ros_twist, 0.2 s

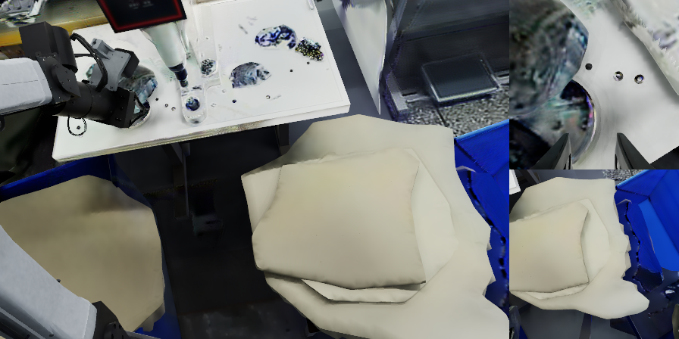R 278 -270 322, 48 2 -88, 2 -100 -1, 98. L 419 367 52, 54 -9 -83, -16 -99 1, 30. Camera 58 -3 568, 45 18 -88, 20 -98 -10

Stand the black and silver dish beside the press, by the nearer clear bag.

right_twist: {linear: {x: 0.000, y: 0.000, z: 0.000}, angular: {x: 0.00, y: 0.00, z: 0.00}}
right_gripper: {position: 0.098}
left_twist: {linear: {x: 0.003, y: -0.001, z: -0.002}, angular: {x: 0.00, y: 0.00, z: 0.00}}
left_gripper: {position: 0.030}
